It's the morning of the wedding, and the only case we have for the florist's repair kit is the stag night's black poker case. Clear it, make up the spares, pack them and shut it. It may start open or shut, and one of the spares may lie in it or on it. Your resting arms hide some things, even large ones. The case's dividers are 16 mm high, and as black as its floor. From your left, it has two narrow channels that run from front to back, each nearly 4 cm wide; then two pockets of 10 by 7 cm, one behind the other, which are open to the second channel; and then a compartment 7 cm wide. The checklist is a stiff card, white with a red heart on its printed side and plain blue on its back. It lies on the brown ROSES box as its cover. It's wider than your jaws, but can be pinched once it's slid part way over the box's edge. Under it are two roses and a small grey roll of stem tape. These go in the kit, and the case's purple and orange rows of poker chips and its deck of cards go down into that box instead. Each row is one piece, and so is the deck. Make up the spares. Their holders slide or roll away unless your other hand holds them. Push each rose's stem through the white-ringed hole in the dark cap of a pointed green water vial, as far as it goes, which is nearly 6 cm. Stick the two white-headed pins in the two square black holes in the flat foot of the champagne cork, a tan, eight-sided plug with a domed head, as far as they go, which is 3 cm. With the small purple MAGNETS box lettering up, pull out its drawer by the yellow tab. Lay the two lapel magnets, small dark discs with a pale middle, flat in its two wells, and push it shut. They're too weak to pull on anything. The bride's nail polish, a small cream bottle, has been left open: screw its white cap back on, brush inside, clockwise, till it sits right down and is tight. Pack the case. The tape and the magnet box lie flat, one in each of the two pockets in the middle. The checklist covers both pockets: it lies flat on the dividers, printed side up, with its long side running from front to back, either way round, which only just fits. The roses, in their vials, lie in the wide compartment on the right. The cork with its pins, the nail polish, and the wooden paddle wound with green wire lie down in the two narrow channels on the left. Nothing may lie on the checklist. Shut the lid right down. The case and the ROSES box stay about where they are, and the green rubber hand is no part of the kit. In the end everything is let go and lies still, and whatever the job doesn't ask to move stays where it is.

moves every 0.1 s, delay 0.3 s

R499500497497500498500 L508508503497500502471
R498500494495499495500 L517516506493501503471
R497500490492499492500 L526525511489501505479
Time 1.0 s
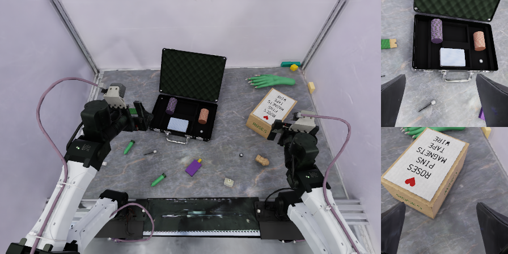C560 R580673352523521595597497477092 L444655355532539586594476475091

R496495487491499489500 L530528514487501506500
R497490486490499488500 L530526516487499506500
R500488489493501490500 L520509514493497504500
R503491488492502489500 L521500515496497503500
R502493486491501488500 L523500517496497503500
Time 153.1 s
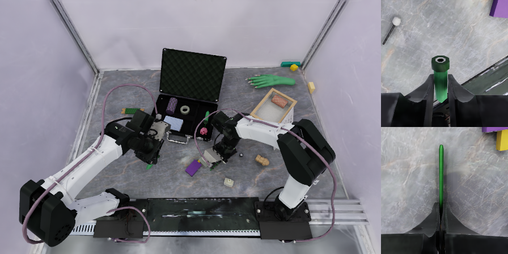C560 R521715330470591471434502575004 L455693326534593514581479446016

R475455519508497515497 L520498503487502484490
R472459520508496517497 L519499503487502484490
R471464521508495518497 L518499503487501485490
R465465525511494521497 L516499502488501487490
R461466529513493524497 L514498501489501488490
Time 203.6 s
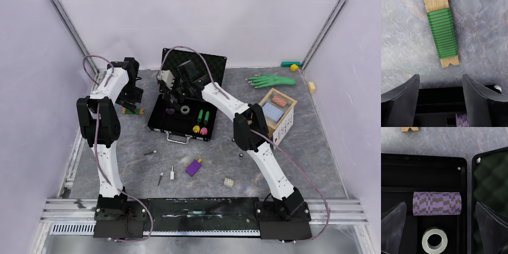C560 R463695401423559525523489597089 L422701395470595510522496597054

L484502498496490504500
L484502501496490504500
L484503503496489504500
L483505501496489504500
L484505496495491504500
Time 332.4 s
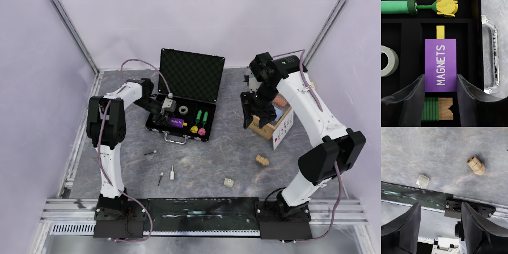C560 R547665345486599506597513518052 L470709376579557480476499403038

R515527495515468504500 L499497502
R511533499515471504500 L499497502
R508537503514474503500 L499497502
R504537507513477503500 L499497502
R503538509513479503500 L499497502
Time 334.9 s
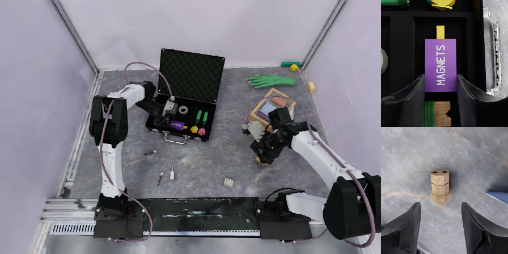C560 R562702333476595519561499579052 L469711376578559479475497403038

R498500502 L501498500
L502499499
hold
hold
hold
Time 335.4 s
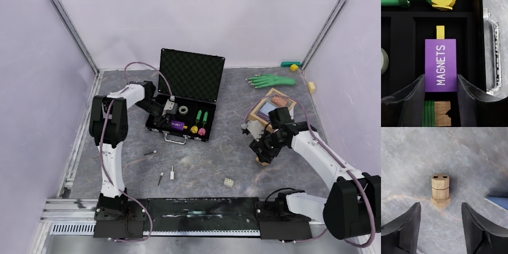C560 R561702333473594520560500580052 L469711376578559479475498403038

hold
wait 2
R500502501 L501500500499499499514
R500505501 L501500500499499499510
R500513500 L500495500499499499509
R500520499 L499493500
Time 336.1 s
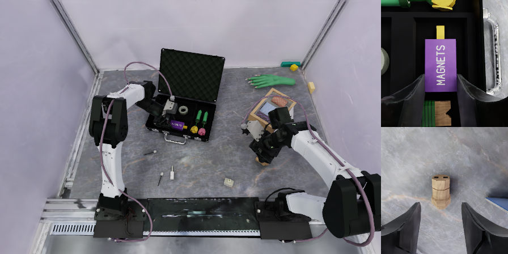C560 R561703333473594519560501580052 L469711376578559479475498403038

R501522496 L498486499
R501520496 L498481499
R500514498 L498479499
R500511499 L498481498
R500511498 L497487496497500502500
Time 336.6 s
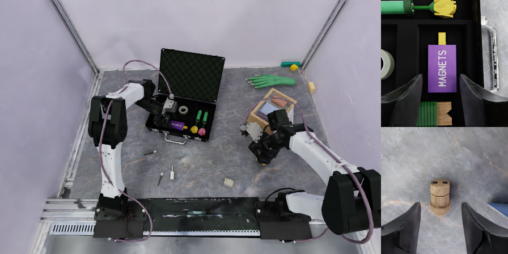C560 R561707333473594519560501580052 L470706376580557480476500403047

R501511496 L497492495497500502500
R501511495 L497495495497500503500
R501511495 L497495496497500503500
R501510495 L497494498498500503500
R501509495 L497496499498500503500
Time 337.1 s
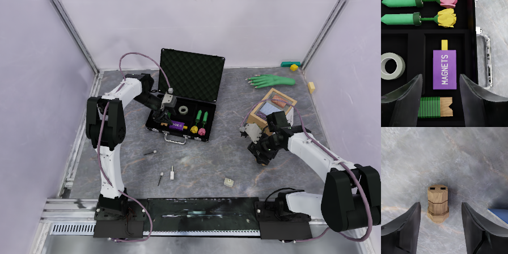C560 R561710334473594521560500580052 L471699376580557480476500403047

R501509495 L497500498498500503500
R501509495 L497503498498500503500
R501509494 L496504498498500503500
R501508494 L496505498498500503500
R501506494 L497505498498500503500
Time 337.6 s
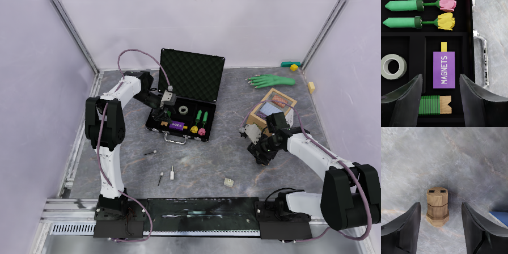C560 R561711335473594521560499580052 L471696376580557480476500403047

R501506494 L497505499
R501506494 L497505500
R501506494 L497505500
R501505494 L497505500
R501503497 L497506500
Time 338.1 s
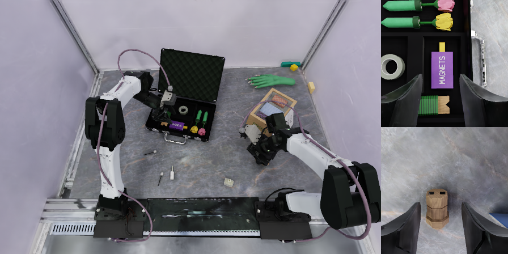C560 R561712335473594521560499580052 L470696376580557480476499403047

L498505500
L499505500
L500504500
L500503500
L500503500
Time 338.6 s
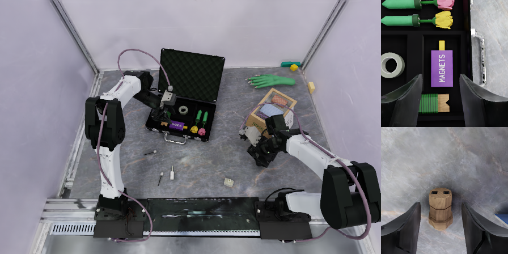C560 R561713333473594520560500580052 L470696376579558479476499403047

L500503500
L500503500
L500503500
L500503500
L500503500
L501502500
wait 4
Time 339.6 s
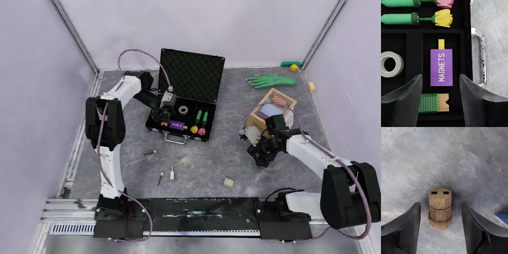C560 R561713333473594520560500580052 L470697376578559479476498403047

R500500500500500500460
R500500500500500500460
R500500500500500500460
R500500500500500500475
R500499500500500500475
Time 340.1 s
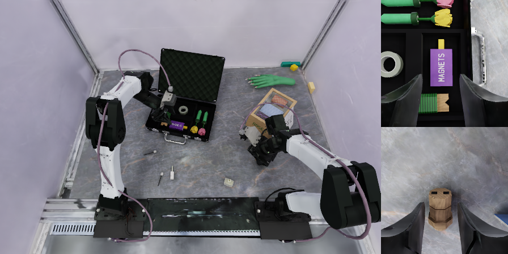C560 R561713333473594520560500580026 L470697376578559479476498403047

R500499500500500500475
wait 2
R500494500
R500489500
R490480500500501500490
R480471501500502500490
R467471505502504500490
R457477506502505501490
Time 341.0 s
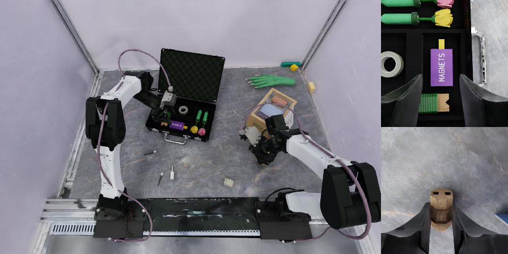C560 R561713332474595518560502580026 L470697376578559479476498403047

R454486504501507501490
R454491504501509500490
R452492508501511500490
R450492511503511501490
R462490513504511502490
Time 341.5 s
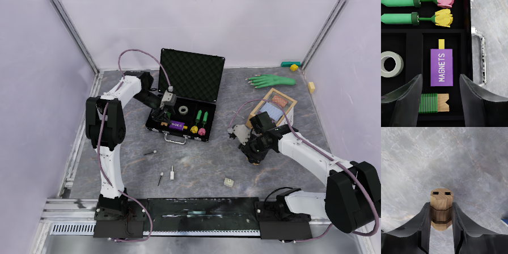C560 R547708331474595517559502581026 L470697376578559479476498403047

R461490513505510503490
R458490513505510503490
R448491512504509503490
R457491512504507503490
R461492511504508503490
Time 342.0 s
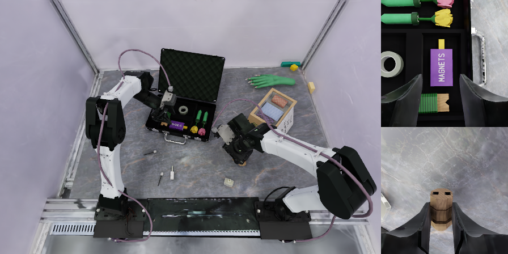C560 R533708331478596518564501577026 L470697376578559479476498403047

R465493511505508503490
R462494510504507503490
R463495509504506503490
R472493510504505503490
R478496509504505503490
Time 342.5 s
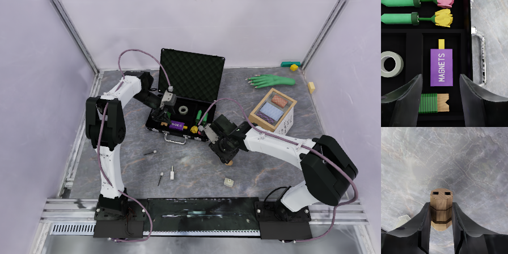C560 R520709332478596519567501574026 L470697376578559479476498403047

R482498509504504503490
R483501508504503503490
R483501508504502503490
R483501508505502504490
R485499508505502503490
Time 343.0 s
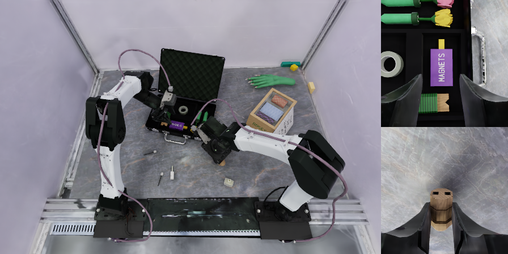C560 R515711332479596519570501572026 L470697376578559479476498403047

R487500507504502503490
R490502506503502502490
R492502505503501502490
R493500504503501502490
R493499504503501502490
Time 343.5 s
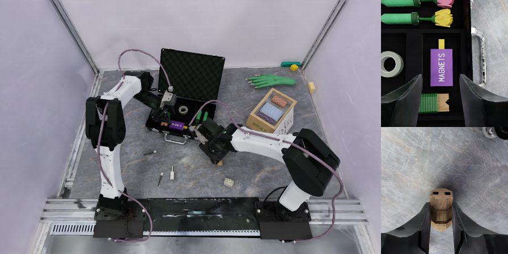C560 R512713333478595521570501571026 L470697376578559479476498403047

R494499503503501501490
R495499502
R496499502
R496499501
R497499501
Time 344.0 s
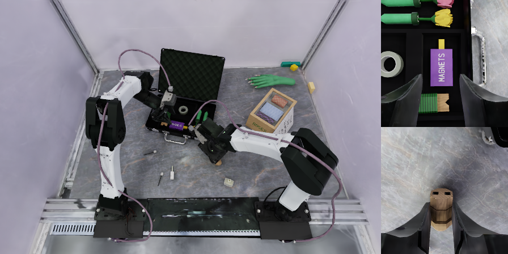C560 R512713334477595522570500571026 L470697376578559479476498403047

hold
hold
hold
hold
R500500500499500500518
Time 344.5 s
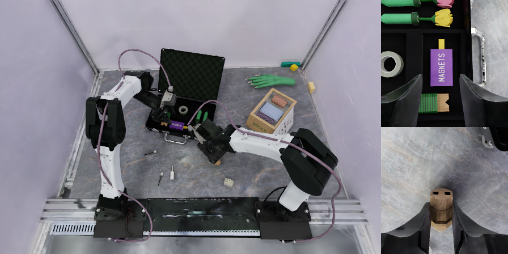C560 R511713335477594524571499571026 L470697376578559479476498403047

R500500500499500500518
R500500500499500500517
hold
hold
hold
hold
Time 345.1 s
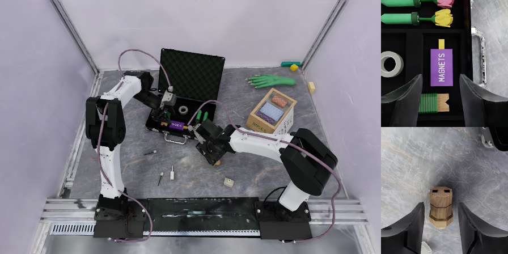C560 R511713335478595524571499570043 L470697376578559479476498403047

R499491500
R499482500500499501500
R497472498503496504500
R495464497506493508500
R493462493510488513500
R491464490514484516500
R491473486515481517500
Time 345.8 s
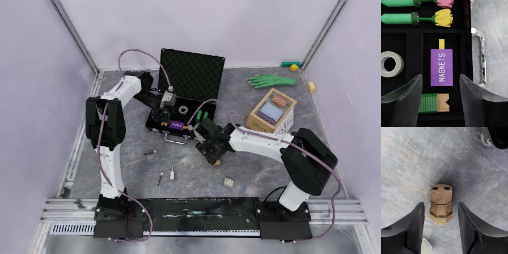C560 R511710334477594524571500571043 L470697376578559479476498403047

R488479487516479517500
R480480492516478517490
R472480496516476517490
R459482501515474515493
R451486504514473512500
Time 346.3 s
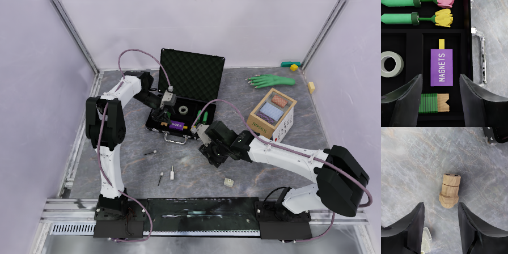C560 R509700330457585530558500582040 L470697376578559479476498403047

R456490505511477509500
R452491507510477508500
R448486510511477509500
R449483510511478509500
R447485511509478507500
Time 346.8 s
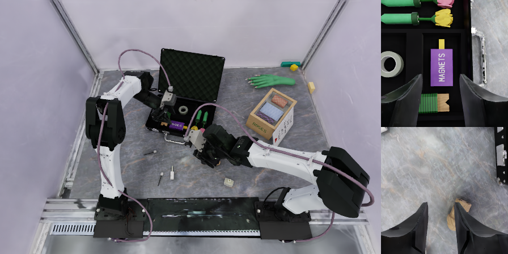C560 R498700329442578525536497593033 L470697376578559479476498403047

R447488511507478505500
R448490511506479504500
R450495510504479501500
R454500507501480497500
R453502508500480495500
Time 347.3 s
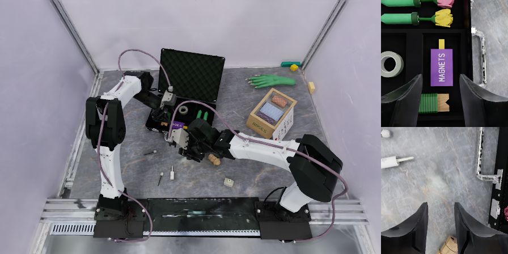C560 R480698335434574517516492598033 L470697376578559479476498403047

R466502504499484495500
R470504502498483494500
R473504500498484493500
R468502503498484494500
R472504500498485494500
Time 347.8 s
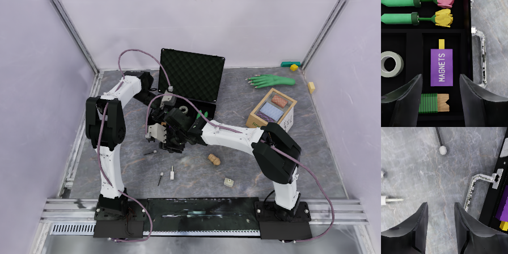C560 R464701340437577505498492600033 L470697376578559479476498403047

R484504494497487495500
R489503493497489495500
R491501493497490496500
R488499495498490498500
R488500494498491498500
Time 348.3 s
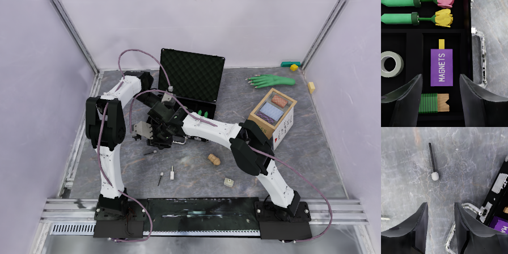C560 R453703344442581497486494599033 L470697376578559479476498403047

R491501493498491498500
R491500493498492498500
R491499493498492499500
R491499494498492499500
R494499493498493499500
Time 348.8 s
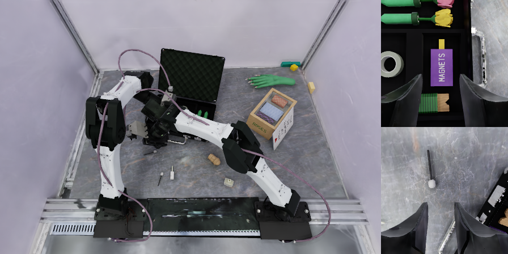C560 R449704346445583493481496598033 L470697376578559479476498403047

R496499491498494500500
R500499490498495500500
R498497491499495501500
R497496491499495501500
R497496492499495501500
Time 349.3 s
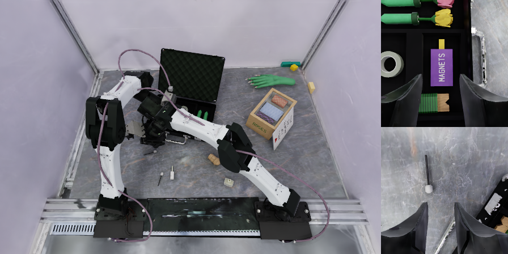C560 R447704347447584491478497598033 L470697376578559479476498403047

R497496493499496501500
R497496496500497502500
R498498499
hold
hold
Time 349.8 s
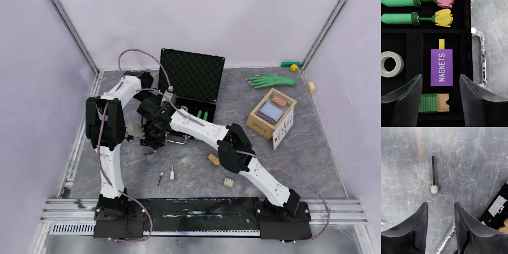C560 R447703344447584488475498597033 L470697376578559479476498403047

hold
R498502496
R496503491500500500500
R497510491500500499500
R497512493499500498500
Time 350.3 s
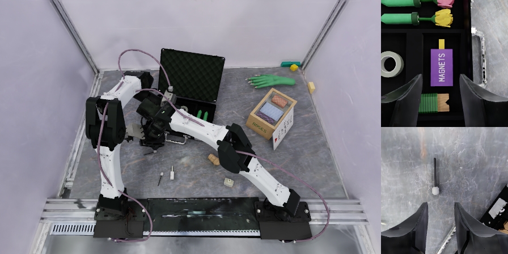C560 R446703344447584487474498596033 L470697376578559479476498403047

R498516498
R500518502499501497500
R500521503499502497500
R501521502499502497500
R500516503499502498500
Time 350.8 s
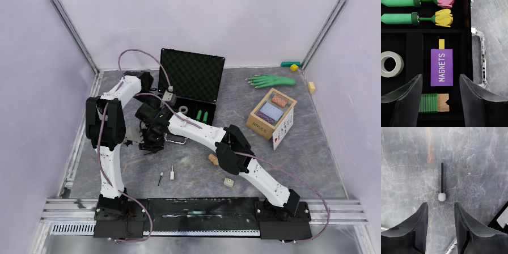C560 R445707341448584486472499596033 L470697376578559479476498403047

R499510503
R500512503
R500514502
R501516502
R502515501
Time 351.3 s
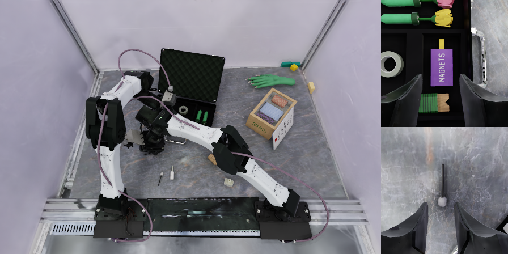C560 R446711341449585485472500596033 L470697376578559479476498403047

R503513501499502497500
R503511501499502498500
R503511501
R502509501
R502509501
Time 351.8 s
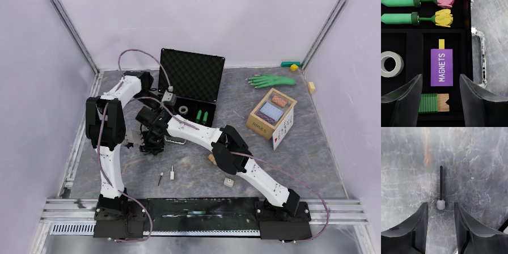C560 R445713341449585485472500596033 L470697376578558479476498403047

R503508501
R503507501
R502505501
R501502502
R501500502
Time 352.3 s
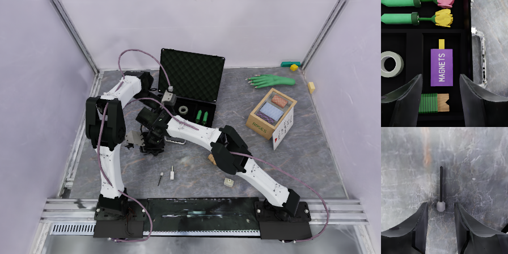C560 R446714341450585484472501596033 L470697376578558479476498403047

R500499502
R500499502
R500499502501500499467
R501499502501500499467
R501499502501500499479
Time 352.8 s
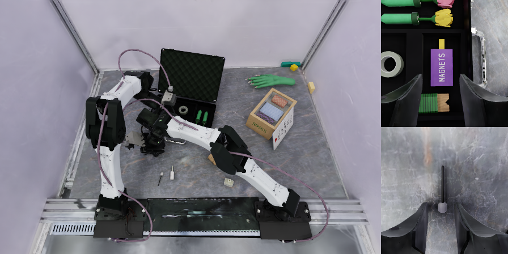C560 R446715341450585484473502596033 L470697376578558479476498403047

R501499500500500499491
R501499500500500499491
R501499500500500499491
hold
hold
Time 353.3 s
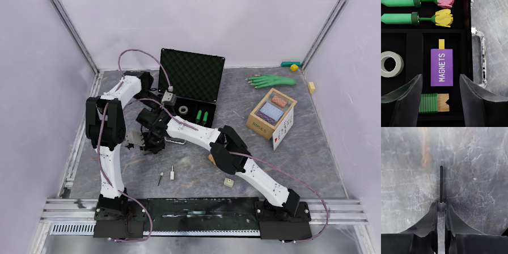C560 R445715342450585485473501596010 L470697376578558479476498403047

R502491500501500501491
R502483500501500502491
R513473502502503504491
R524464503503506505491
R527461502503507505491
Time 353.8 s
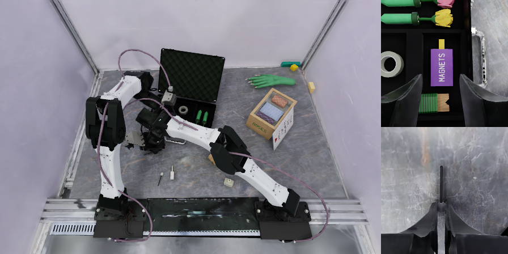C560 R446715342451586485473501596010 L470697376578558479476498403047

R528456508505510507491
R525455515506512510491
R532458514506513509491
R523462513505511509491
R522462513506511509491
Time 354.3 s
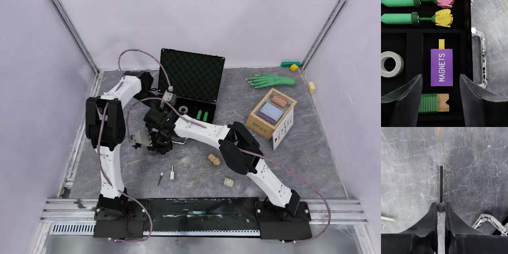C560 R458710340452587488480502598010 L470697376578558479476498403047

R524464512506512508491
R534467509505513507491
R527468510505511507491
R527465512505511508491 L501500498499497500506
R528466512506512507491 L503499497498494500506
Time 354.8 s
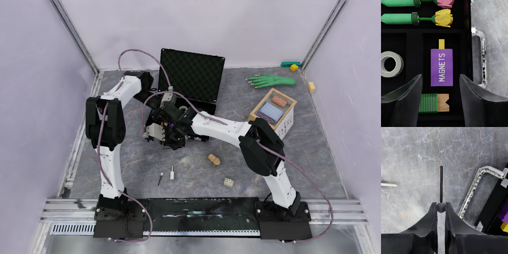C560 R471704342451587497494500600010 L470697376578558479476498403047

R536469509505513506491 L505498495497491501505
R529472507505511506491 L504495493498492501500
R529471508505511506491 L508488493499490501500
R531472509505511506491 L510485493499488502500
R538473508504512505491 L512487491498485502500
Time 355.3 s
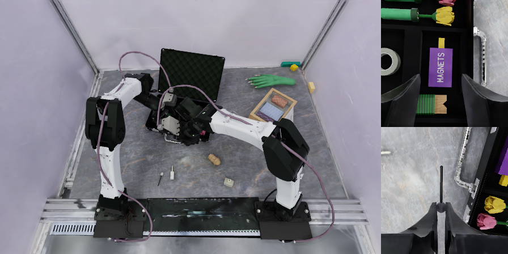C560 R485697345450586507509498600010 L470699375579559482482494402052

R532475508504511505491 L510490493498487502500
R532475506504511505491 L509492496498486503500
R535477503503511504491 L508494497498484504500
R543479502503512503491 L508495495497482505500
R536480503503510503491 L506495496499485505500
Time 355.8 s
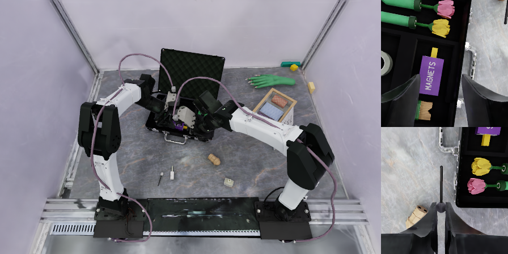C560 R497690349449584516523495597010 L473695372581558490495489401052

R536479503503510503491 L506493499500484505500
R536481501502510502491 L505494500500483505500
R543482500502512502491 L506496497498481506500
R536485500502510502491 L505496499500484505500
R536483499502510502491 L505494501500484505500
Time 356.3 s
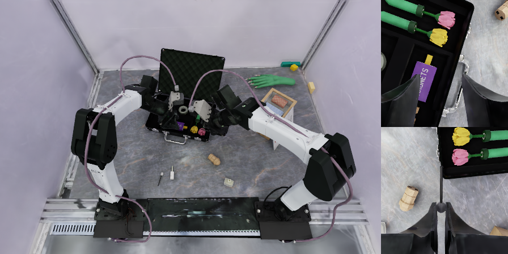C560 R511684351451584524535493593010 L477694368580560499512483402052

R536483500502510502491 L505495501500482505500
R543484500501512501491 L505495499499480506500
R536486499502510501491 L504496499500483505500
R535485498502509502491 L504495501501483505500
R536486498502509501491 L504496502501481505500
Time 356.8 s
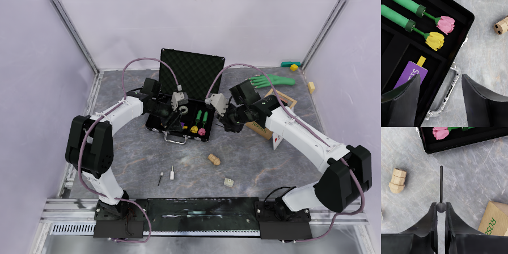C560 R526678353455583532549493587010 L480693365576564508528478407052

R542485499502510501491 L505497499500480506500
R534487498502508502491 L504496500501483505500
R532484498503507502491 L503496502501482504500
R532482499504506502491 L502497503501480504500
R537479501504507502491 L504499500501478505500
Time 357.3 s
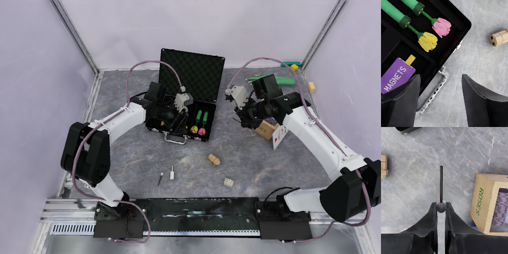C560 R542674355462584540564493577010 L483692361571568516544475414052

R530479502505505502491 L504498501502482504500
R528475503506505502491 L505496501502478504500
R528474503507505502491 L506496501501474505500
R521477502506503502491 L504497502501478504500
R512481501506500502491 L506496500501475504500
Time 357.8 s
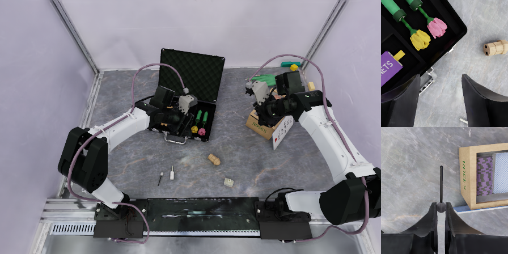C560 R556671356469585543574493567010 L486692358565573524558473423052

R499486500506496502491 L504497500500472504500
R494488499506495502491 L506496498499468505500
R495488500506496502491 L509496494499467506500
R495488501506496502491 L507495495498465506500
R496489501506496502491 L506493498498464506500
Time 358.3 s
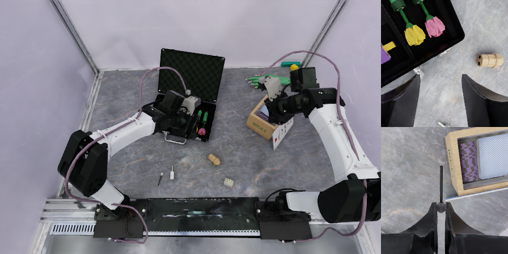C560 R563668356471584545578493562010 L491692354553578533576473441052

R497492502505497502491 L507490501499463506500
R498496503503499501491 L508493501498463507500
R499499503 L506501499497463508500
R500501503 L504506497496463509500
R501501503 L501509497497463509500
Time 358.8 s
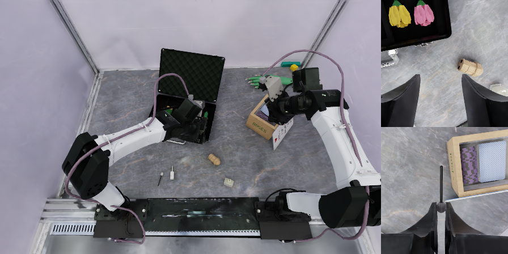C560 R561665356467582548575492565010 L498691347537584541592474470052

R501501502 L501509498498464509500
R501502501 L500509498498464509500
R501502500 L500509498499465509500
R501502500 L500509497499465510500
R501503500 L500510495499466510500
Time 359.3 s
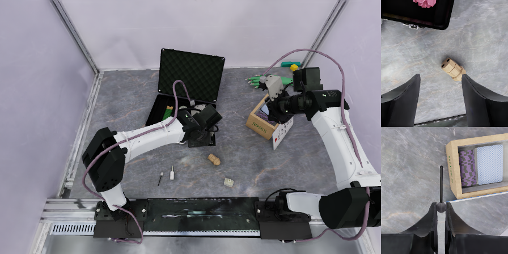C560 R561665356467581549575491565010 L503694342516591539598480507052

R501503500 L500510495499466511500
R501502500 L498510495499468511500
R500502499 L493507498501475510500
R500502499 L491505499502478510500
R500503499 L490503499502481509500
